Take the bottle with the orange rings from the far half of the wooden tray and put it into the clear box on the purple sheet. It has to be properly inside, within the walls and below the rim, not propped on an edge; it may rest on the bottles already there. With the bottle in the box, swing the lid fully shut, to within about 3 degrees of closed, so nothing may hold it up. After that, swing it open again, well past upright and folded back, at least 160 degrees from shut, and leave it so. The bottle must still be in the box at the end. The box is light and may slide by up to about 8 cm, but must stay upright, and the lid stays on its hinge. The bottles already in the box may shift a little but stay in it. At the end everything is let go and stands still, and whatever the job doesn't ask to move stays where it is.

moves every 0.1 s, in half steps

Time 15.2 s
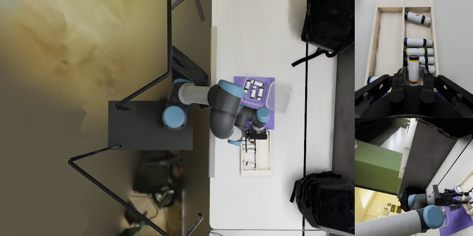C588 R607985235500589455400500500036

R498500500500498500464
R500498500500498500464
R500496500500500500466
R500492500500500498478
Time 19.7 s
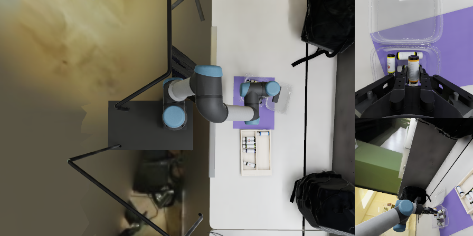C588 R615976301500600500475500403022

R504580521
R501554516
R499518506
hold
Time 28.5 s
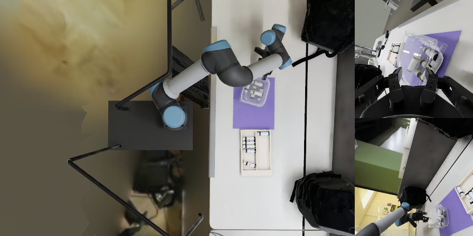C588 R617970326479550416470578554052

R502504511498506489500
R504506509497504493500
R504508509497504493500
R505506507497504493500
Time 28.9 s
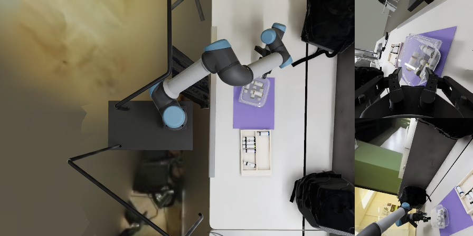C588 R618971327479550416475581554052

R505506507499504494500
R505506507
R503504505
R502504502
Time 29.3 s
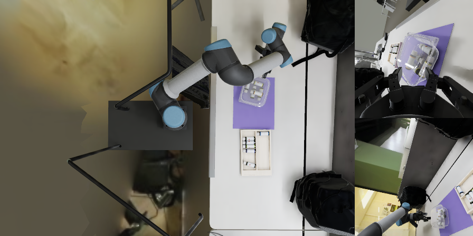C588 R619972328479550416478581554052

R502506500
R502506500
R502506498
R502504498
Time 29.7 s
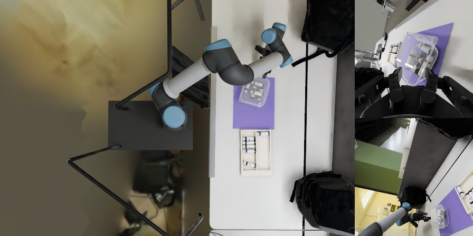C588 R619973328479550416478581554052

R504506499
R505506497
R505506497
R503506496
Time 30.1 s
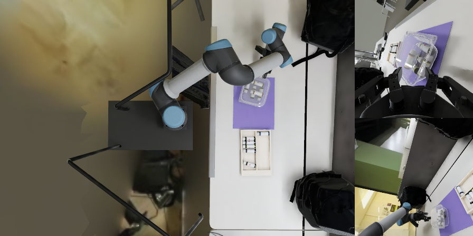C588 R619974328479550416478581554052

R503506496
R505506497
R505506497
R505504497
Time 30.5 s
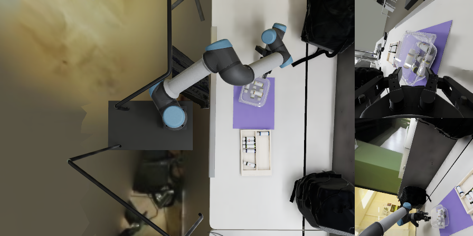C588 R620975328479550416478581554052

R503502496
R503500496
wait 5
R500504488500502498500
R498508477
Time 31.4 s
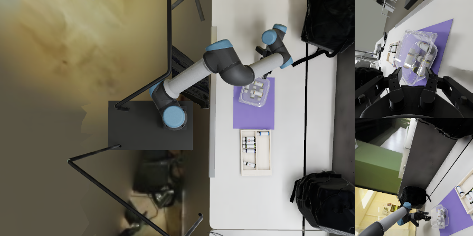C588 R620976327478550416478581554052

R498508479
R498494487
R500482492
R498474489
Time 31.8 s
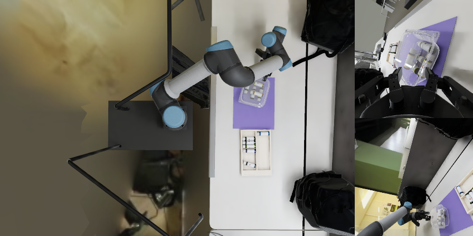C588 R620975324478550416479581554052

R496472489
R498470487502492513500
R501468484505486524500
R507466485509480535500
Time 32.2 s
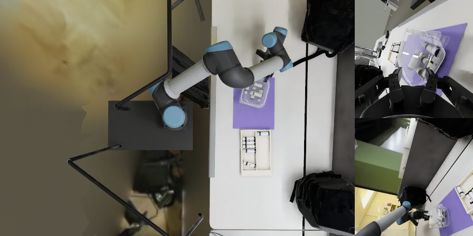C588 R620971322478550416468578554052

R513464488511478535500
R518466493509476536500
R522466494509474536500
R523470497509476536500
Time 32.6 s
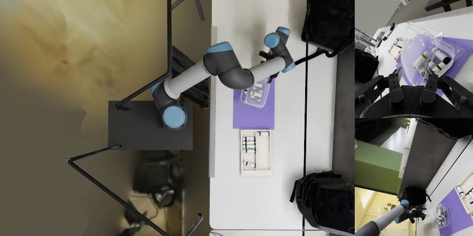C588 R623966320479550416443564552052

R524474495511476537500
R527478495509476536500
R528484493509474538500
R530488494509474538500
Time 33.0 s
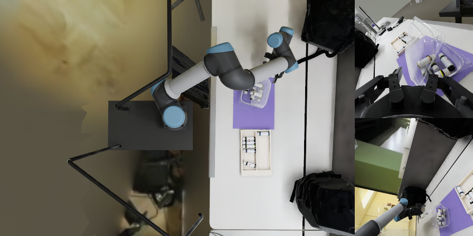C588 R627964319480550415425548546052

R530490494509476538500
R530494494509476536500
R530496494509476536500
R530500492509474538500
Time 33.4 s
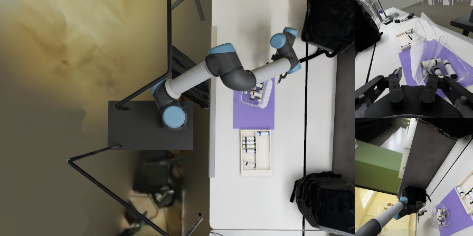C588 R633962318482550415410526535052

R530502492509474538500
R530508492507476538500
R528510493507476538500
R528512493507476538500
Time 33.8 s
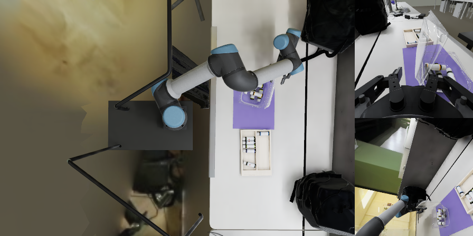C588 R639964317483550415402498519052

R526514491509474538500
R524518491507476538500
R522520490507476538500
R520522492507476538500
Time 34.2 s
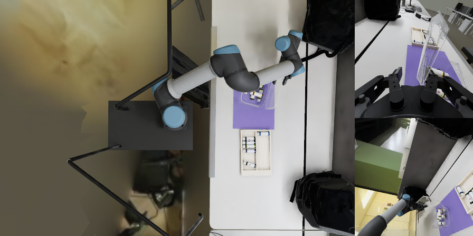C588 R643967315484550415403474503052

R518524491507474538500
R514526491507474538500
R512528490507476538500
R506530493507478538500
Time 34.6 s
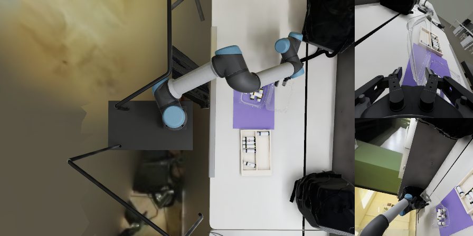C588 R646972313486550415413452486052

R501532494506478540500
R499532496506476540500
R499534496506476540500
R498534500506476540500
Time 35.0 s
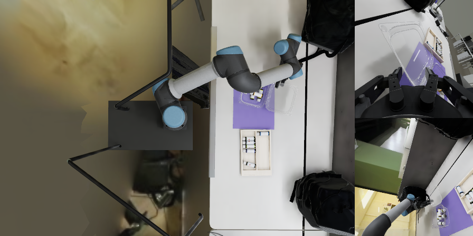C588 R646977313486550414431434472052

R496532501506478540500
R491530504506478540500
R488528508506478540500
R494520519504482529500
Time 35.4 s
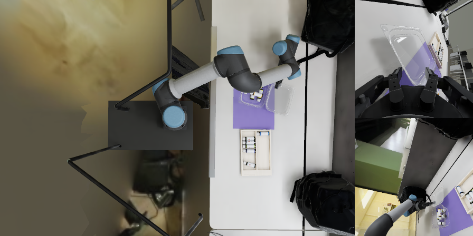C588 R646982313486550414450422463052

R502510529502488519500
R507504534502494509500
R508502532502496509500
R507486538503498507500
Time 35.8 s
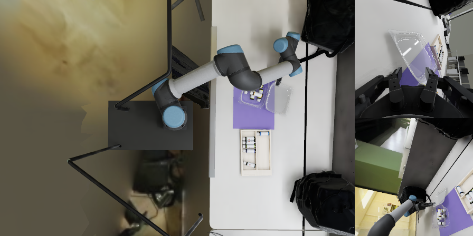C588 R647983318486550415460418459052

R509468545
R508428551
R509402549
R504424531
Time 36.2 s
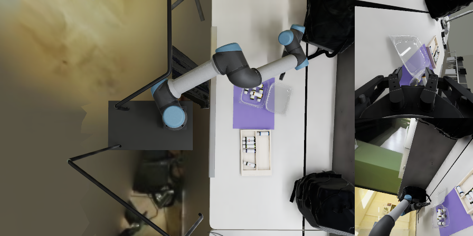C588 R649973325485550415462417458052

R501464516
R497494505
R497494505
R497494504
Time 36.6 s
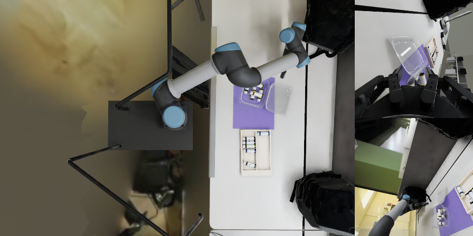C588 R649968327485550415462418458052

R500496502
hold
hold
hold
hold
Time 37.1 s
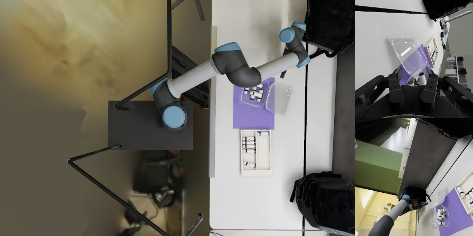C588 R649968327485550415462418458052

R503454515500500500533
R508410530500500500533
R507420528500500500532
R504466513500500498519
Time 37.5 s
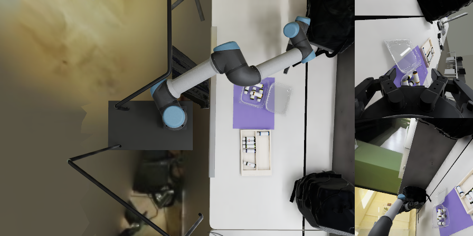C588 R650957331485550415462418458081

R500500500500500500507
hold
hold
hold
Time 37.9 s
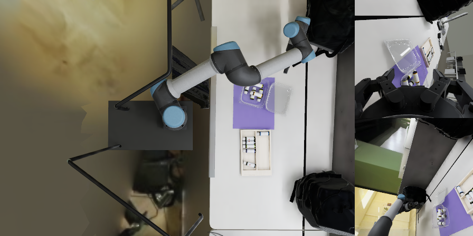C588 R650956331485550415462418458085

hold
hold
hold
hold
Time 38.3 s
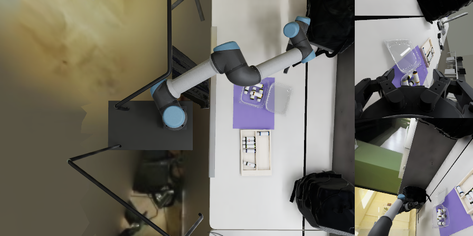C588 R650956331485550415462418458085

hold
hold
hold
hold
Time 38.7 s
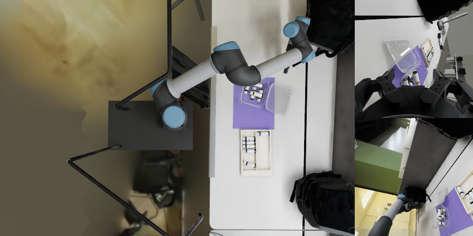C588 R650957331485550415462418458085

hold
hold
hold
hold
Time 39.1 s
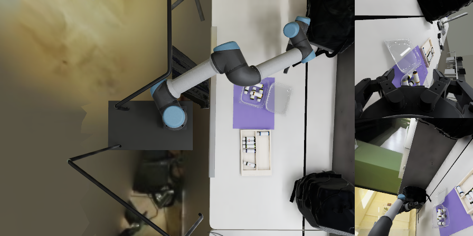C588 R650957331485550415462418458085

done
